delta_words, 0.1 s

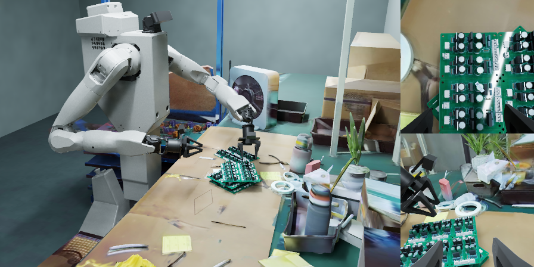R -2 669 1643, 100 8 2, 0 16 -99, 43. L 239 761 1754, 1 84 -54, -100 0 -2, 61. Camera 898, 0 34 94, 100 0 0

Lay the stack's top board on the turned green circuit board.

R right 0 tipaway 0 open 1 L right 5 down 28 near 1 tipaway 1 ccw 1 open 1
